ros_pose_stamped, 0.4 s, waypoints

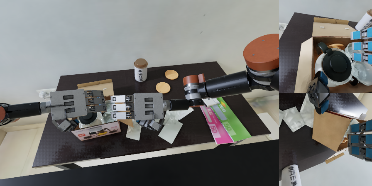R 427 -7 132, 49 25 -84, -42 -77 -47, 81, tips -100 -50 144, -125 -148 145, -97 -164 142, -71 -183 139. L 457 206 136, 42 25 -87, 61 -79 7, 93, tips -102 50 143, -128 161 144, -100 177 142, -68 187 140. Base. Head -8 52. Camera 129 -9 682, 61 -8 -79, -13 -99 0
right_pose: {position: {x: 0.4267, y: -0.0071, z: 0.1320}, orientation: {x: -0.919, y: 0.273, z: -0.208, w: 0.196}}
right_gripper: {position: 0.0807}
right_thumb: {thumb_x: -0.0998, thumb_y: -0.0505, thumb_z: 0.1442}
right_index: {index_x: -0.1247, index_y: -0.1479, index_z: 0.1450}
right_middle: {middle_x: -0.0966, middle_y: -0.1639, middle_z: 0.1420}
right_ring: {ring_x: -0.0709, ring_y: -0.1834, ring_z: 0.1393}
left_pose: {position: {x: 0.4569, y: 0.2063, z: 0.1356}, orientation: {x: -0.911, y: -0.324, z: -0.250, w: 0.048}}
left_gripper: {position: 0.0930}
left_thumb: {thumb_x: -0.1018, thumb_y: 0.0503, thumb_z: 0.1430}
left_index: {index_x: -0.1283, index_y: 0.1611, index_z: 0.1436}
left_middle: {middle_x: -0.0998, middle_y: 0.1772, middle_z: 0.1422}
left_ring: {ring_x: -0.0677, ring_y: 0.1865, ring_z: 0.1396}
base: {forward: 0.0000, left: 0.0000, turn_left: 0.000}
head: {pan: -0.139, tilt: 0.905}

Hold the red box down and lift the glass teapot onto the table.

right_pose: {position: {x: 0.4264, y: -0.0066, z: 0.1241}, orientation: {x: -0.917, y: 0.277, z: -0.210, w: 0.193}}
right_gripper: {position: 0.0819}
right_thumb: {thumb_x: -0.1001, thumb_y: -0.0498, thumb_z: 0.1445}
right_index: {index_x: -0.1245, index_y: -0.1477, index_z: 0.1450}
left_pose: {position: {x: 0.4566, y: 0.2053, z: 0.1311}, orientation: {x: -0.911, y: -0.324, z: -0.251, w: 0.048}}
left_gripper: {position: 0.0661}
left_thumb: {thumb_x: -0.1015, thumb_y: 0.0528, thumb_z: 0.1420}
left_index: {index_x: -0.1216, index_y: 0.1507, index_z: 0.1440}
left_middle: {middle_x: -0.0847, middle_y: 0.1517, middle_z: 0.1408}
left_ring: {ring_x: -0.0539, ring_y: 0.1609, ring_z: 0.1356}
base: {forward: 0.0000, left: 0.0000, turn_left: -0.003}
head: {pan: -0.137, tilt: 0.904}
